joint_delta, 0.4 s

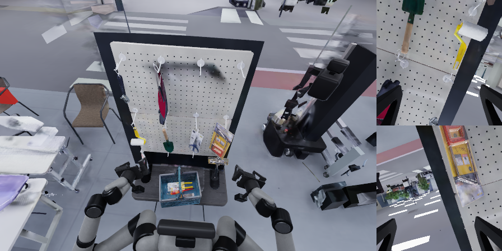R joints 38 66 127 -141 14 -51 -72, 279 -260 645, 93 1 -36, 11 95 31, 89. L joints 38 65 127 -141 16 -48 -73, 282 256 647, 93 -3 -36, -11 92 -36, 89. Camera -120 5 1356, 68 2 -73, 6 -100 3

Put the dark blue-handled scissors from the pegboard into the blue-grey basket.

R457510435504460483536500 L500499502495501504501500
